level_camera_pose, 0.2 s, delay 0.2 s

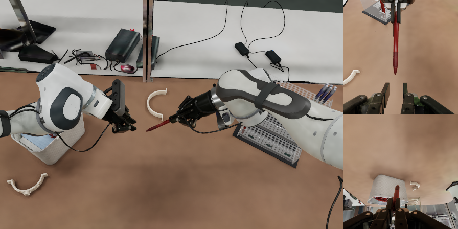R 77 787 527, -75 66 -4, 4 -2 -100, 9. L -70 812 510, 62 78 5, 10 -2 -100, 25. Camera 1097, 7 82 57, 100 -9 0
R519697382425566496504498400009 L483703378562578505510498400025

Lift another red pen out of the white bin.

R535693383439579496495491401000 L471703378556583503513494401025
